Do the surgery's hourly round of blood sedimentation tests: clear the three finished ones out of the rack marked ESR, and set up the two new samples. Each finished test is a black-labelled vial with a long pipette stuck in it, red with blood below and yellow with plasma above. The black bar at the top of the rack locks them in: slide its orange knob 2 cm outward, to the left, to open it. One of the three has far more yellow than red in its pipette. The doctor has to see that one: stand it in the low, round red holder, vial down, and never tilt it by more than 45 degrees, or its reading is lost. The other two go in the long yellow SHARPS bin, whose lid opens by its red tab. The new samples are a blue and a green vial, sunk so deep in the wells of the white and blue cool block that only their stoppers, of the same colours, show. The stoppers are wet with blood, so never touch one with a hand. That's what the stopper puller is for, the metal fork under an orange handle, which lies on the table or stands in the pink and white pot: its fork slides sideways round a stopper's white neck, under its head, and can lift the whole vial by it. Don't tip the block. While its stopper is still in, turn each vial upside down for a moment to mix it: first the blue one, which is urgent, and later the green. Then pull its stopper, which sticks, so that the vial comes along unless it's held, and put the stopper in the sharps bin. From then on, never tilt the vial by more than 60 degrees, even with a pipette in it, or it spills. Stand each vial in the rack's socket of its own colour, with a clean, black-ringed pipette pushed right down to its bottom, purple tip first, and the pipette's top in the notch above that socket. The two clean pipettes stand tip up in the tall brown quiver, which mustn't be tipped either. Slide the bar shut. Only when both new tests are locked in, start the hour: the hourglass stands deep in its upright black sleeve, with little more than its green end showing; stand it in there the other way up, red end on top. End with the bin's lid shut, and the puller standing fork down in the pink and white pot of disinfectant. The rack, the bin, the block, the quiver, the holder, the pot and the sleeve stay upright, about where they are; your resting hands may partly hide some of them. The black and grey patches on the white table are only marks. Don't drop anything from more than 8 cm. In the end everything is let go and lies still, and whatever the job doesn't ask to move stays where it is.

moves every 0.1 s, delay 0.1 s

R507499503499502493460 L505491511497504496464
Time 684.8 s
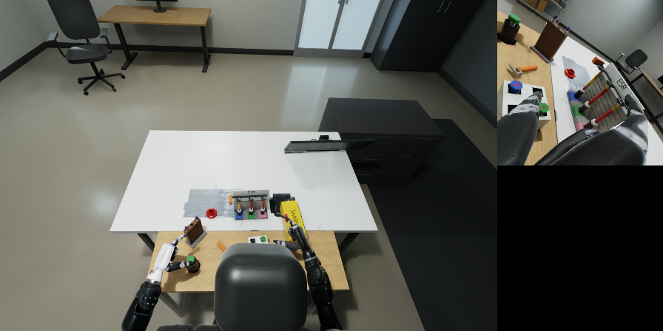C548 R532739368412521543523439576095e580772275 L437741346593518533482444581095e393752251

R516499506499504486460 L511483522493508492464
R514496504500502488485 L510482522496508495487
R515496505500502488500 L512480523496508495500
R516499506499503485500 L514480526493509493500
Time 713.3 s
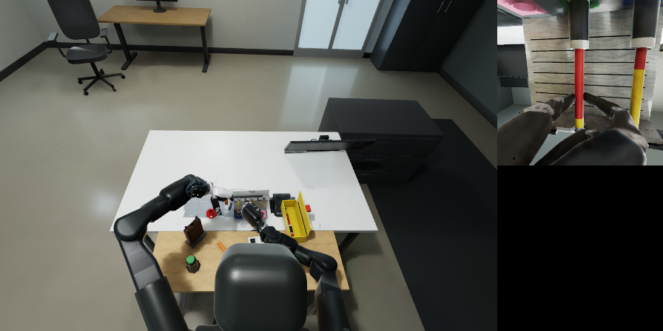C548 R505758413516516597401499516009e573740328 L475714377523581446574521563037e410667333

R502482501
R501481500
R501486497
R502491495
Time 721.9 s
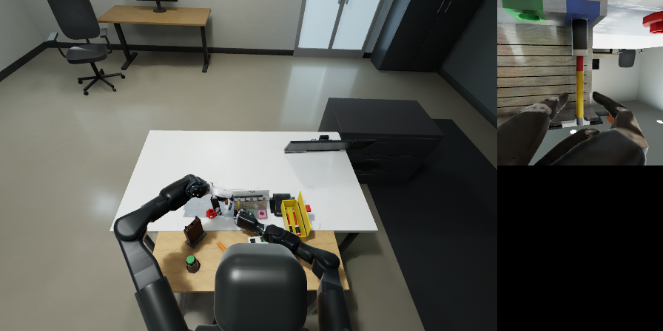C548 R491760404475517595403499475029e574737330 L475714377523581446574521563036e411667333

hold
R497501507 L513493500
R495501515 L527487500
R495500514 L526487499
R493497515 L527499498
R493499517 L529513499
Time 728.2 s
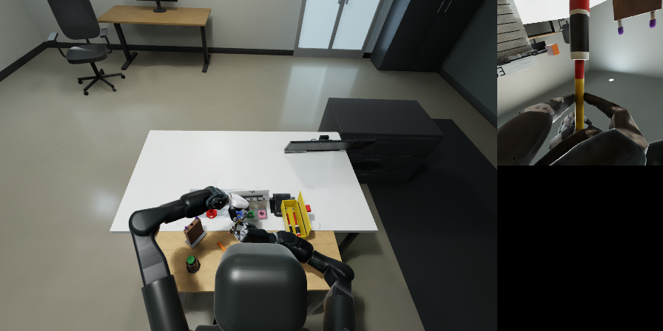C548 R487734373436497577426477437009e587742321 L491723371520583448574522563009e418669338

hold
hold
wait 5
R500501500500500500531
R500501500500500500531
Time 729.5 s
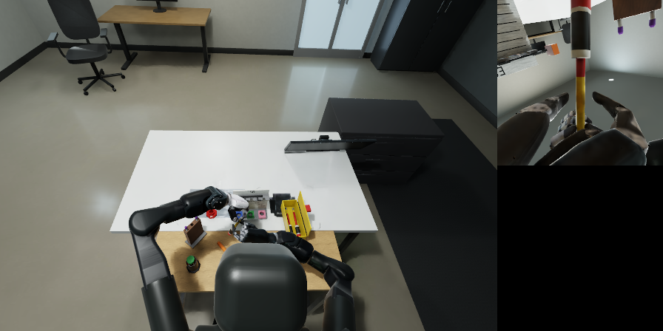C548 R487734373436497577426477437028e589742320 L491723371520583448574522563009e418669338

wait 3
R509501491
R518502481
R527501482496501499500 L490503510501495497500
R532500488492502498500 L480506521501490493500
R530498493492503499500 L475508524500488493500
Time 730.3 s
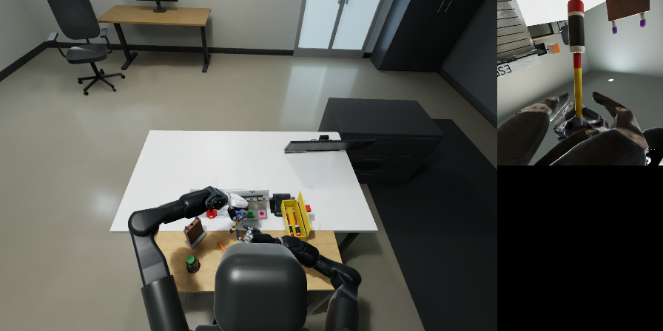C548 R495733366436501577426473438028e595742316 L488724374526582450571519568009e416671337

R531497497491503499500e526494485 L473509525500488493500
R532496498488503498500 L475509525501488492500
R530495501489503498500 L477509522501488493500
R530495501490503498500 L475509522501488494500
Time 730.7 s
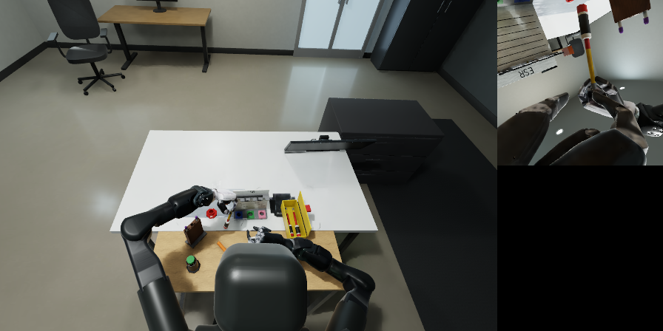C548 R505731365438512577424464445028e605738311 L479727385541580456561512579009e410676336

R532494501489504498500 L475509524501487494500
R529495501490503498500 L477508523501488494500
R530495501490503498500 L476509523500488494500
R531495501489503498500 L475509524500487494500
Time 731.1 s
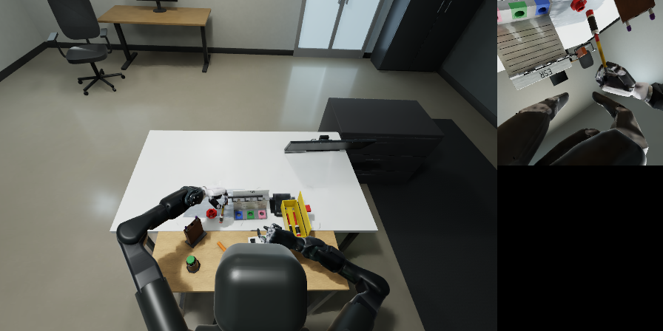C548 R516729364440525576423456454028e613732306 L470730394553577465548506588009e406681334

R530495501490503498500 L476509523501487495500
R531495501489503497500e524470490 L476509523501487495500
R532495500488503497500e524465489 L476509524501486495500
R530496501491503497500 L478509522501487496500
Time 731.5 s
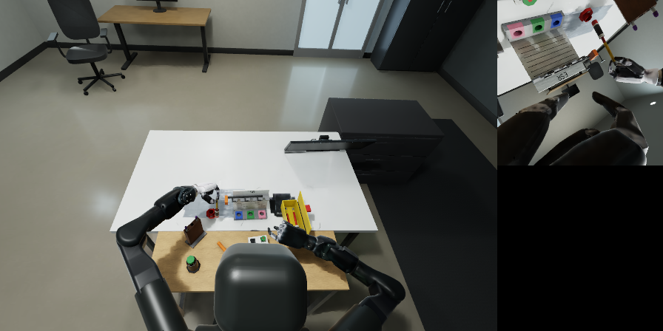C548 R527726363442538573422448465028e621724302 L461733404563574477532502595009e404686334

R518497501496502497500 L481510519500488497500
R507500500 L484509517500490497500
L487508515500492498500
Re502489503 L490507512500493498500
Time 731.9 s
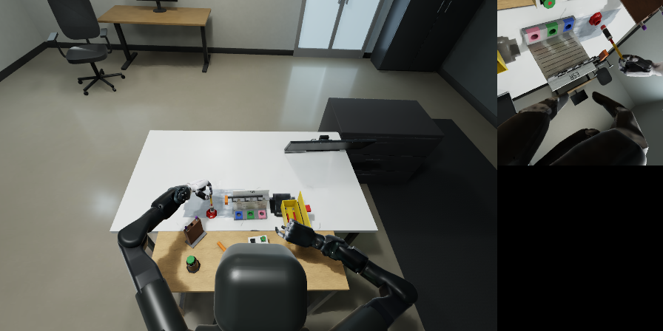C548 R532726364445541572420449468028e624718300 L454736411568572487519501598009e404689334

Re502488503 L494504508500495498500
L497506505500497499500
R499497500 L498507503
L499509502500499499500
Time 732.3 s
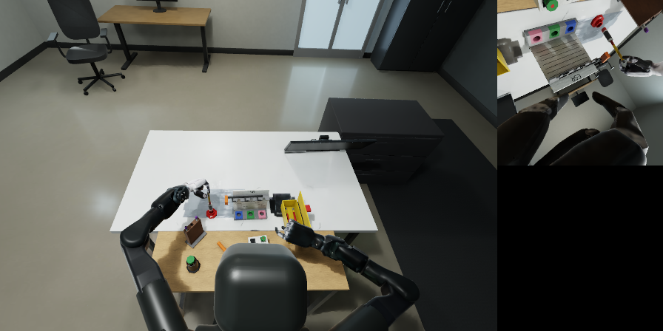C548 R532727364445543572419450469029e625716301 L452738413569571490514500599009e405691335

L499508502
L499508502500498499500
L500507502
Re501492502 L500506502
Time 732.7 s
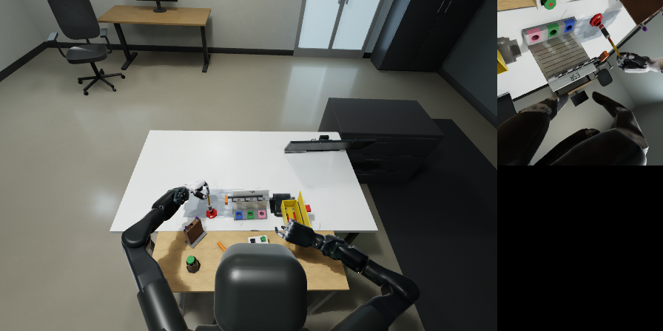C548 R531726364445542572420449469029e625716301 L451741414570571491512500599009e405693335

Re501493502 L500503501
Le501496501
Le501495501
hold
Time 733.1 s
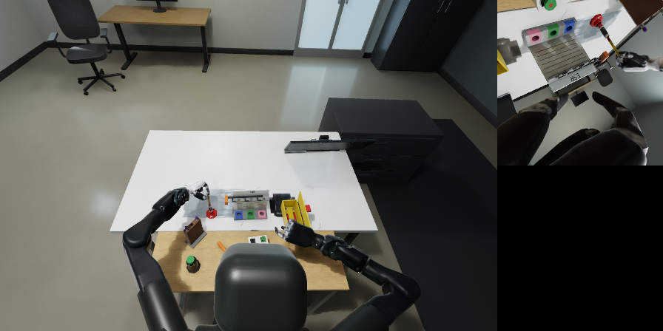C548 R531726364445542572420449469029e625714301 L451743414570571491511501599009e406693335

L502497501
hold
hold
hold
hold
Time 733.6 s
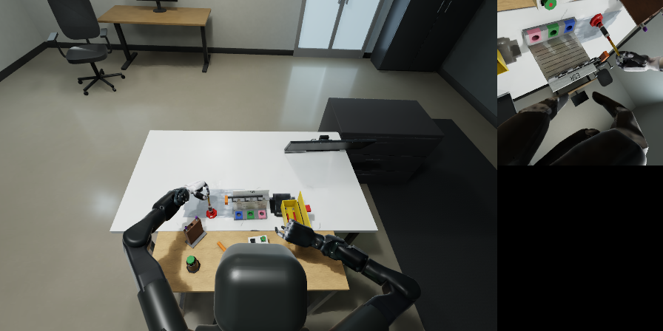C548 R531726364445542572420450469029e625714301 L451742414570571491512500599009e406693335

hold
hold
L501500501
L502501503502500500500
L502501502
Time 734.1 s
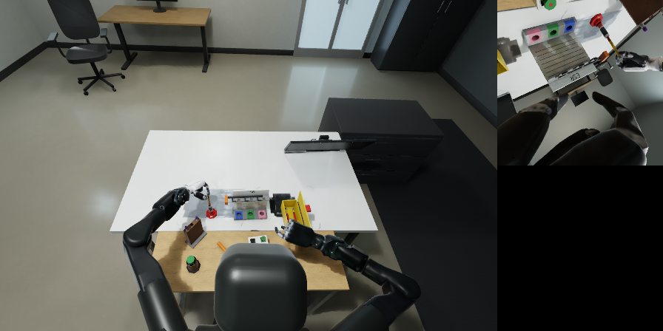C548 R531726364445542572420450469029e625714301 L452742415571570493511499599009e406693335

hold
L499503499
L499505500
L499507499
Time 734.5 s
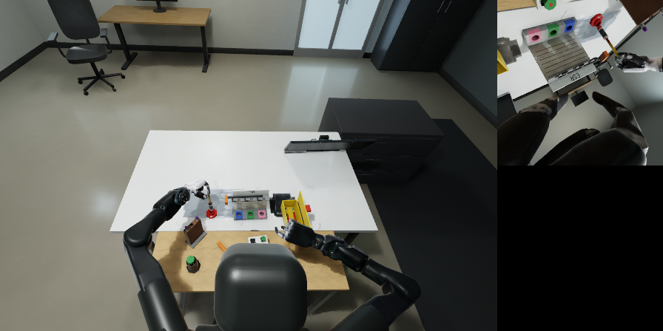C548 R531726364445542572420449469029e625714301 L452742415571570493512498599009e406693336

L500508499
L499508499
L500508499
L499510499
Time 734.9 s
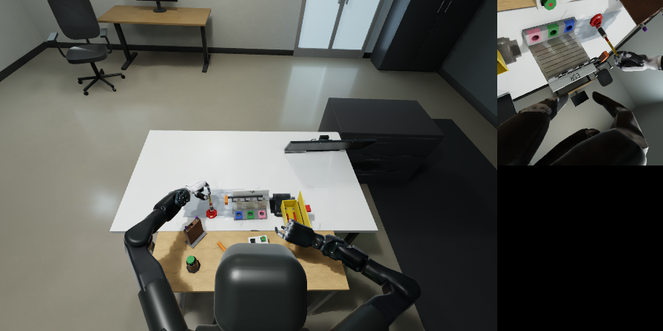C548 R531726364445542572420449469029e625714301 L452744415571570493512498599009e406694336

L499511499
L498512499
L498515498
L497518497498500502500
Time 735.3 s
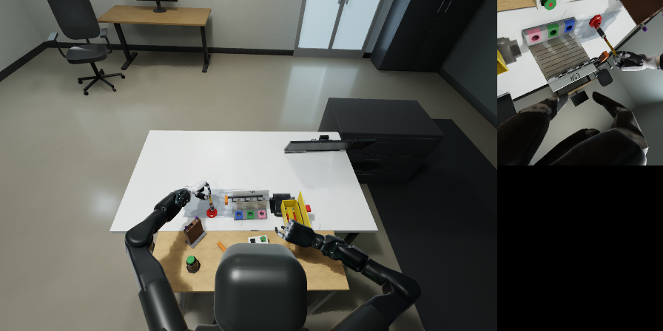C548 R531726364445542572420449469029e625714301 L453744416572569494512496599009e407695336

L498519496497500502500
L497518495497500502500
L497518494496500503500
L496518494496500503500
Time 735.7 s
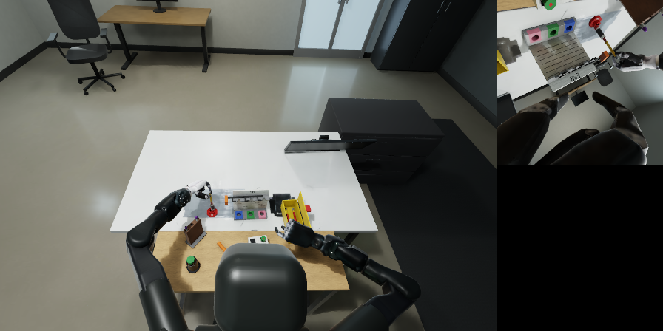C548 R531726364445542572420449469029e625714301 L453744417573568495512494599009e407695336

L496518493496500503500
L496518493496500503500
L496518493496500503500
L495518494496500503500
L495518493496500503500
L496518493496500503500
L496518493496500503500
L495518493496499503500
L495518493496499503500
L494518494497499503500
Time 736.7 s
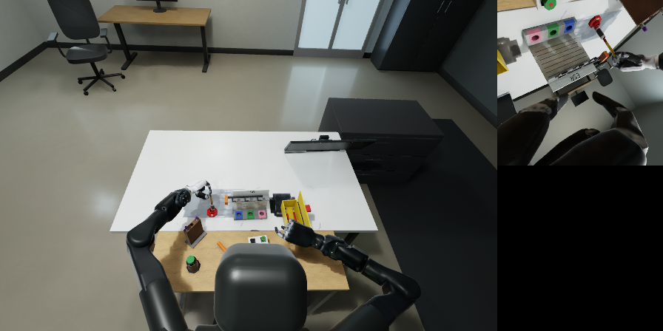C548 R531726364445542572420449469029e625714301 L453744417573568495512494599009e407695336

L494518494496499503500
L494518494496499503500
L494518494496499503500
L494512495496499503500
L494507496496499503500
L494503497496499503500
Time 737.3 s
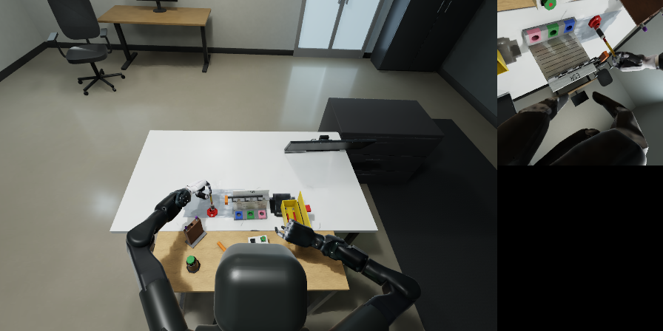C548 R531726364445542572420449469029e625714301 L453744417572569495512495599009e407695336

L495498499497499503500
L497494501498499502500
L499490502
L499492502
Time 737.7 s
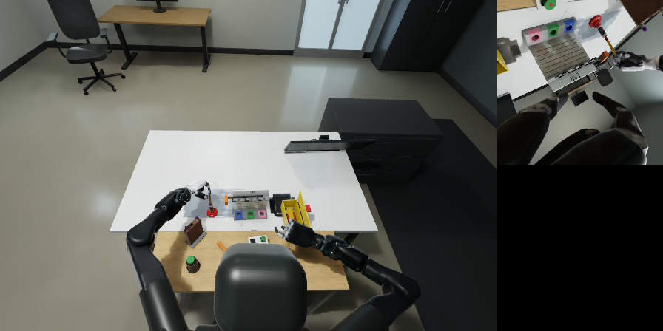C548 R531726364445542572420449469029e625714301 L453743416571570493512498599009e408694336

L499497501
hold
L498501500
hold
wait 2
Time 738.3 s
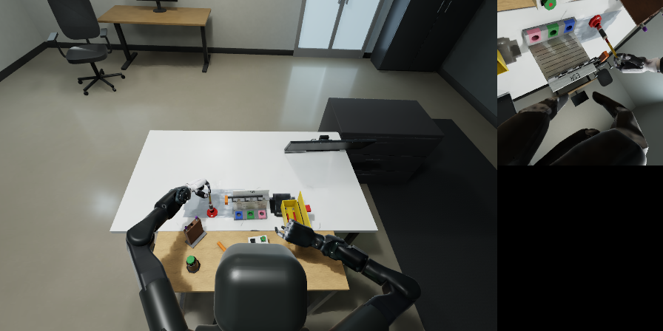C548 R531726364445542572420449469029e625714301 L452742417570571493512498599009e408693337

hold
hold
L500501499
L501502499
L502503499
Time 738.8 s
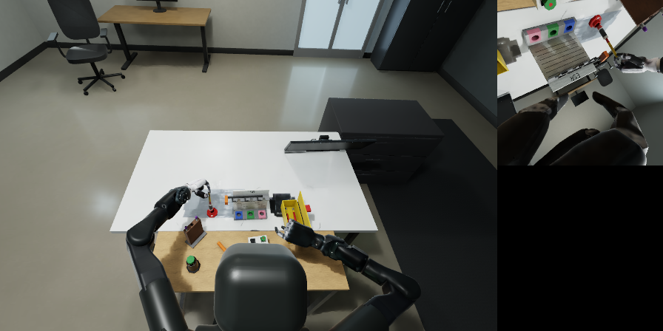C548 R531726364445542572420449469029e625714301 L452742417570571493511499599009e408693337

L502503499
L502502499
L501502499
hold
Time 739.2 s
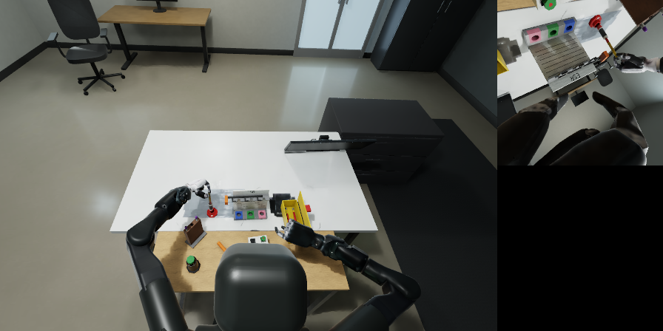C548 R531726364445542572420449469029e625714301 L453742417570571493511499599009e408693337

hold
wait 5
L501501500
L502502500
L501502500
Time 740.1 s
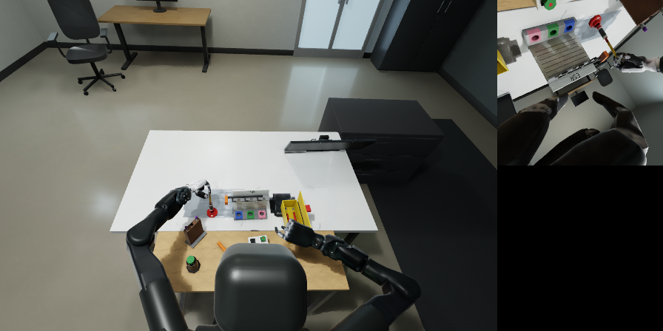C548 R531726364445542572420449469029e625714301 L453743417570571493511498599009e408693337

hold
L501503500
L501504500
L501505500
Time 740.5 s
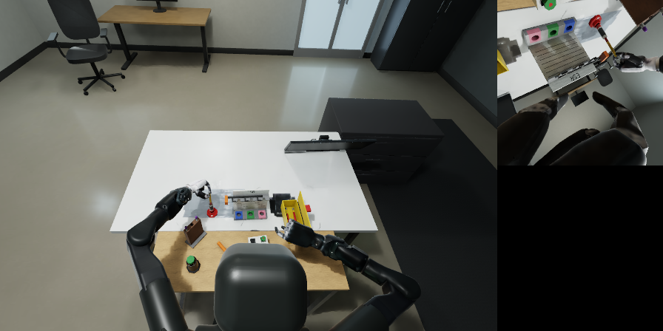C548 R531726364445542572420449469029e625714301 L453743416570571493511499599009e408694337

L501505500
L501505500
L501505500
L501504500
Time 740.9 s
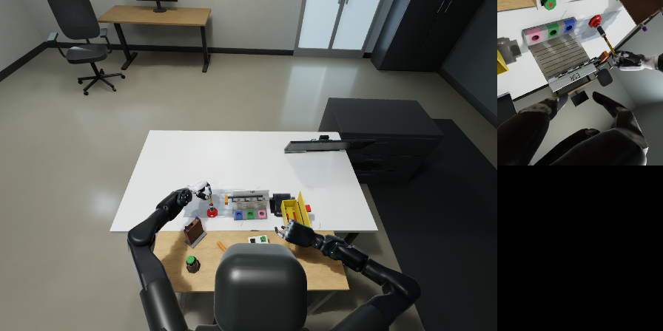C548 R531726364445542572420449469029e625714301 L453745416571571493511499599009e408695337

L501502500
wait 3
L500503500
L500506500
L500508500
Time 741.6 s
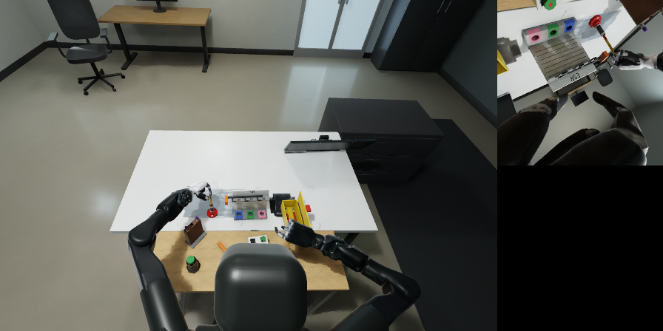C548 R531726364445542572420449469029e625714301 L453747416571570493510499599009e409696337

L501508500
L501506500
L501503500
L500500500500501500531
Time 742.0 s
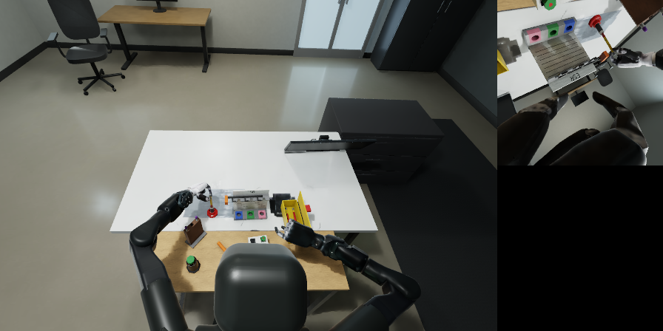C548 R531726364445542572420449469029e625714301 L453749416571570493510499599009e409697337

L500499500500501500531
L500500500500501500515
L500500499500501500505
hold
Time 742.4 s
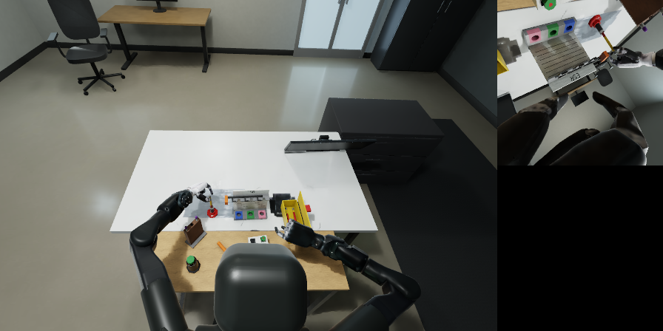C548 R531726364445542572420449469029e625714301 L453748417571570493511499599029e409697337

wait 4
L490489501
L481477502
L478467503501500501500
L483462503502501501500
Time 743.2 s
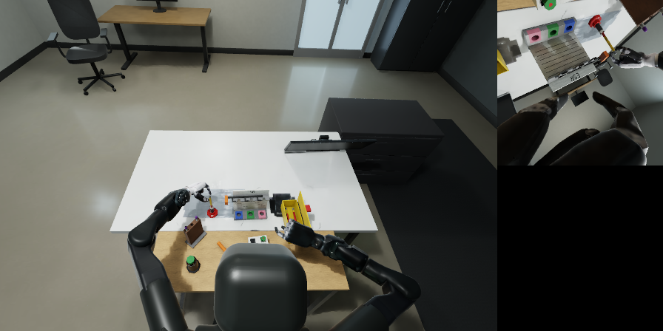C548 R531726364445542572420449469029e625714301 L449744416570571490513501599029e408694336

L496470496501508502500
L505479492500513503500
L509487488500516505500
L512490487500518505500
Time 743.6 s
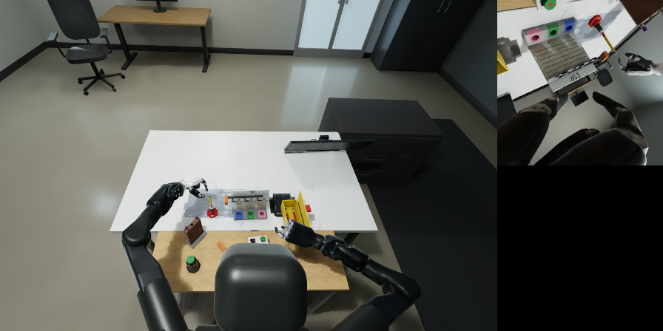C548 R531726364445542572420449469029e625714301 L449736412564574479529502596029e407689336

L515493484500519505500
L516496483501519506500
L515499481503518506500e497502498
L514501480505518506500e493504496
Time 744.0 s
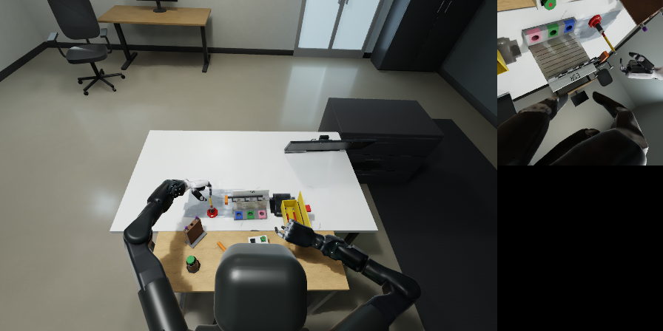C548 R531726364445542572420449469029e625714301 L453735405549580465553505585029e407687336

L518504477507517504500
L516508477509516504500
L516511475510515505500
L516514474511514506500
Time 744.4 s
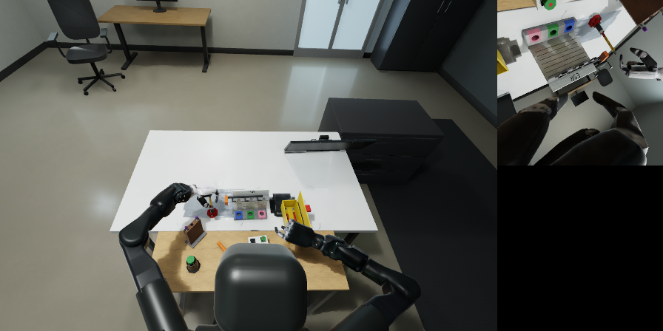C548 R531726364445542572420449469029e625714301 L460738396534588466572499570029e404688334

L516518472512512506500e485509489
L515520472513511506500e485511489
L511513480507507502500
L510514481508505503500
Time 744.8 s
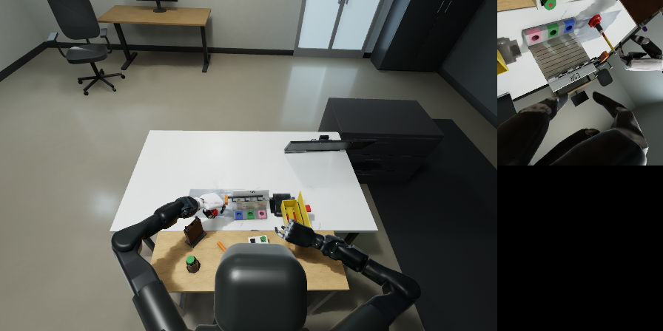C548 R531726364445542572420449469029e625714301 L466745385522594475582496556029e399691331

L511519480514505506500
L511515480508504503500
L511518478508503503500
L511521480515502506500
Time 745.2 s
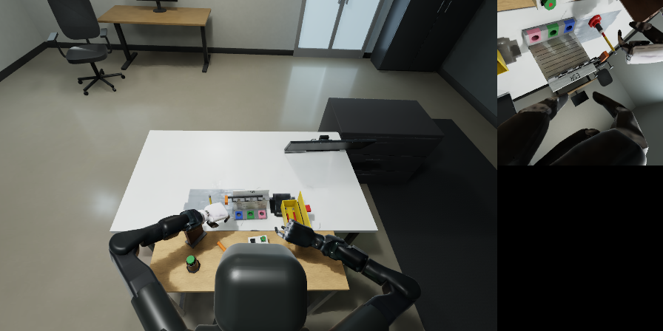C548 R531726364445542572420449469029e625714301 L468750381514599493585491553029e397694329

L515526472515503507500
L515529470514502508500
L513527473514499508500e503559492
L512528473513498508500e503582482
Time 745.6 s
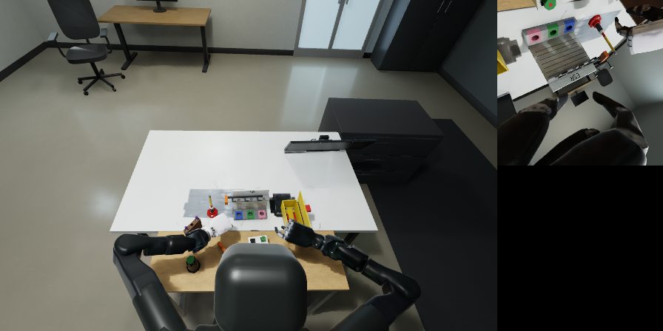C548 R531726364445542572420449469029e625714301 L472758373500598521587490548029e398705328

L509530474511495505500
L507532475510494506500
L507528478510493507500
L507524482510493507500
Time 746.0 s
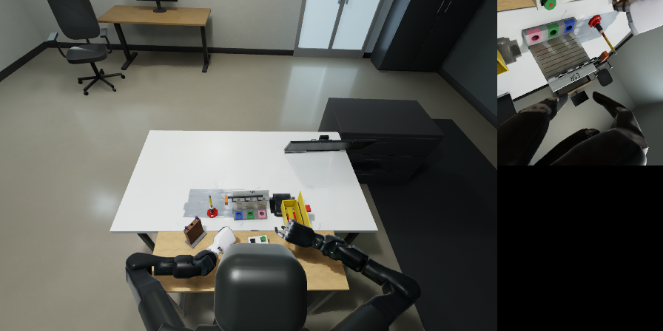C548 R531726364445542572420449469029e625714301 L473767367485589542584489552029e402729322

L506517487504496503500
L504516489504496505500e514537479
L499512494509493508500e516542474
L501515491505494504500
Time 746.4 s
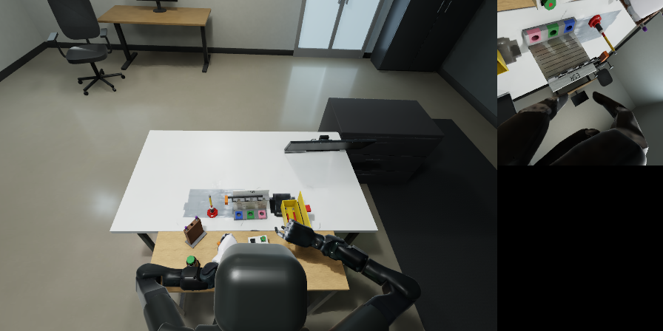C548 R531726364445542572420449469029e625714301 L474770364474581553581488557030e407742317

L502515490504495504500
L499509495507495506500
L501511495507495506500e516530474
L501512494508494508500e518534467
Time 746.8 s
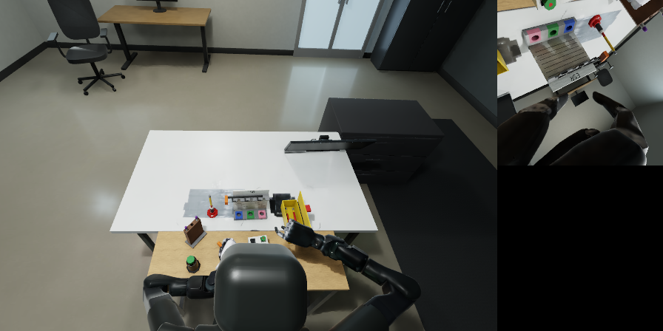C548 R531726364445542572420449469029e625714301 L473773363464572560578488561030e413752310

L499515493508492507500
L500514494505494505500
L500509496501497502500e508513484
L501503498e504508489
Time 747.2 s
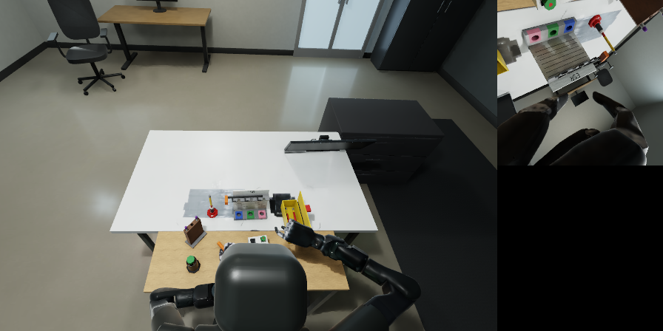C548 R531726364445542572420449469030e625714301 L473777361454563563574488566030e417760302

L500502499
hold
hold
hold
hold
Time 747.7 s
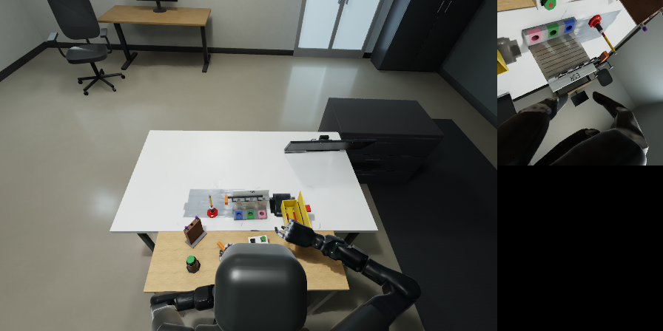C548 R531726364445542572420449469030e625714302 L473777361454563562574488566030e418762300

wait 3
R492497500495503494500 L499508501498501502500
R485494500490505489500 L498516503495501505500
R478487498489504486500 L496520504494500506500e504507490
R475485498490503486500 L497518504496500506500e506509487
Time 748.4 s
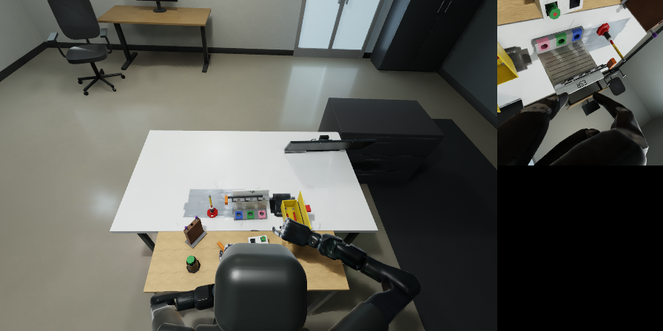C548 R528726364457559568412456482030e623709306 L473781363452563561576495565030e418762299

R473484498491502486500 L496517501497499502500
R471484497491502487500 L497514499
R471485499491502487500 L498507499
R471486500491503487500e465466537 L499502500
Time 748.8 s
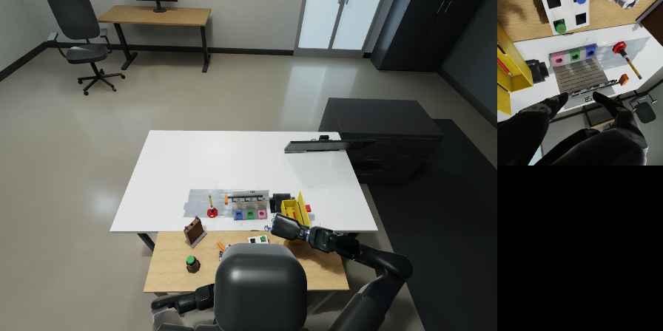C548 R521724363474578557404471496030e615700318 L472787363450564558575499566030e420764296

R471487500491503486500e461466535 L500500500501500500467e503504493
R472488500491503486500 L500500500501500500467e503504492
R470490500491503487500 L499502498499499500490
R470494500490503486500 L499501499499500501490
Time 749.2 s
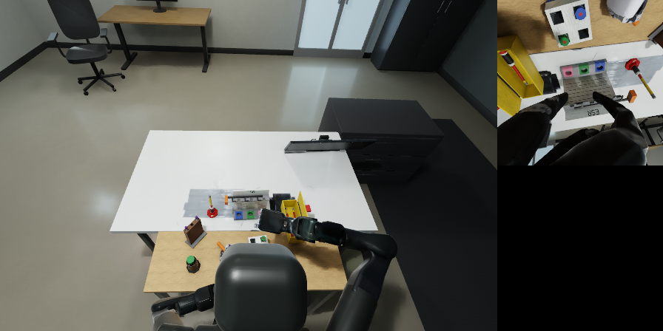C548 R514723364494590543401490507030e602689330 L472786363451564559575497566015e420765295

R470497499489503486500 L499488500500500501490
R470499499490503486500 L498474501
R471502499490503486500 L504464500503504497490
R471504498489503486500 L508460501507508494490e490496500
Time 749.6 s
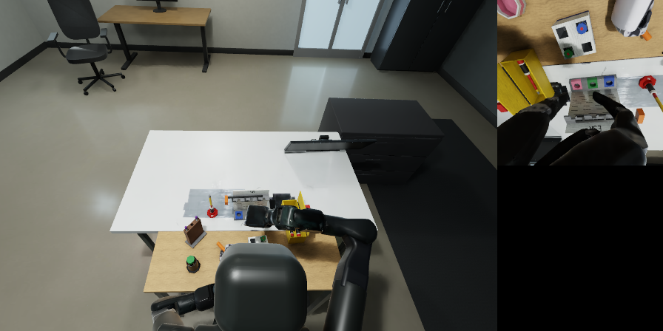C548 R505724364514595526402511514030e585682338 L472780362451564560576497565015e419764296

R479502498493501492500 L506475500505506496490e494499496
R479504498493501491500 L506480498506508495490
R479509497489503487500 L511479496509512494490
R474511499489505486500 L511474495511514493490
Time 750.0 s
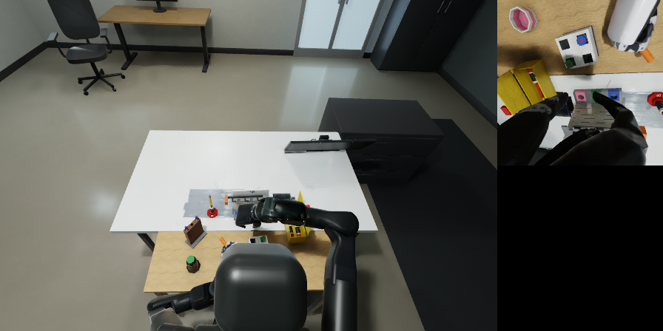C548 R500726364529595511405527517030e569678342 L476769362465560572583485553015e415762296

R471511497488504486500e440485500 L513475495511515494490
R472512496488503485500e437486496 L512474495512515495490
R473511501490504485500 L513473496512514496490
R479506499494502491500 L513473497513514497490
